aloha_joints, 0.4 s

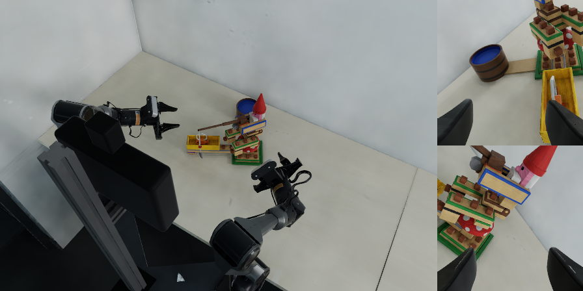R joints -14 68 -26 -80 -51 20, 301 -200 230, 75 59 -30, 64 -54 54, 57. L joints 17 85 -25 73 -57 -13, 326 212 176, 72 -61 -32, -69 -62 -37, 57. Camera -346 -411 1176, 51 33 -79, 53 -85 -1
[0.304, 1.487, -0.436, 1.282, -0.988, -0.219, 0.58, -0.243, 1.183, -0.446, -1.399, -0.897, 0.346, 0.58]

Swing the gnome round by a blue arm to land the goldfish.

done
